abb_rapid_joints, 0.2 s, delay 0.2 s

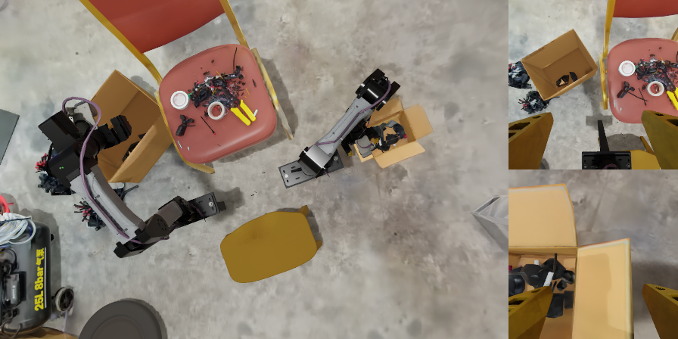R joints -62 176 70 5 35 117, 24 -475 136, -59 -12 -80, -11 99 -7, 94. L joints 13 77 99 -82 6 11, 280 273 773, 50 0 -87, 0 -100 0, 94. Camera -76 -195 1659, 11 12 -99, -34 -93 -16
T_ROB_R: MoveAbsJ [-61.8,176.4,69.9,4.5,35.2,116.9], vmax, fine, tool0;
T_ROB_R: g_MoveTo 94.4;
T_ROB_L: MoveAbsJ [12.7,76.8,98.6,-82.3,6.5,10.5], vmax, fine, tool0;
T_ROB_L: g_MoveTo 94.4;

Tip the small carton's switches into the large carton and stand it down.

T_ROB_R: MoveAbsJ [-64.6,186.8,80.9,5.6,35.3,116.8], vmax, fine, tool0;
